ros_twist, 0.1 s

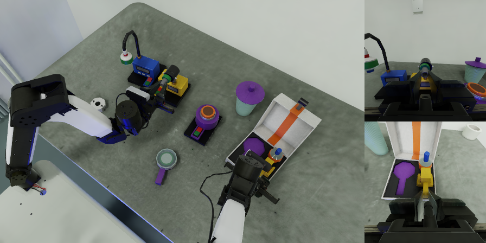R 420 -278 51, 68 -15 -72, -13 -99 9, 12. L 476 127 134, 99 13 2, 13 -99 1, 17. Camera 80 -241 821, 40 29 -87, 59 -81 0

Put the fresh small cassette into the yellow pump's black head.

right_twist: {linear: {x: 0.003, y: 0.004, z: 0.002}, angular: {x: 0.00, y: 0.00, z: 0.00}}
right_gripper: {position: 0.000}
left_twist: {linear: {x: -0.006, y: 0.002, z: -0.003}, angular: {x: 0.00, y: 0.00, z: 0.00}}
left_gripper: {position: 0.002}
